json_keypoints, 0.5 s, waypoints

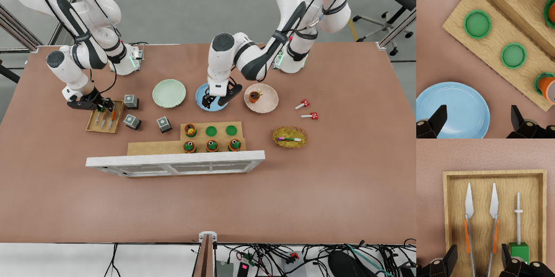R 340 -561 66, 8 -1 -100, -9 -100 0, 62. L 359 44 160, 3 -7 -100, 67 -74 7, 86. Camera 823 26 935, -33 -2 -94, 0 100 -2
{"right": {"points": [330.5, -560.5, 185.2, 343.5, -520.4, 65.6, 336.3, -602.2, 65.6]}, "left": {"points": [355.8, 51.7, 280.1, 394.3, 4.4, 163.9, 323.3, 83.0, 156.8]}}

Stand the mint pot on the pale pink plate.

{"right": {"points": [330.6, -560.4, 185.3, 343.6, -520.4, 65.6, 336.4, -602.1, 65.7]}, "left": {"points": [411.6, -94.7, 249.5, 461.0, -135.9, 135.0, 429.9, -34.1, 134.5]}}
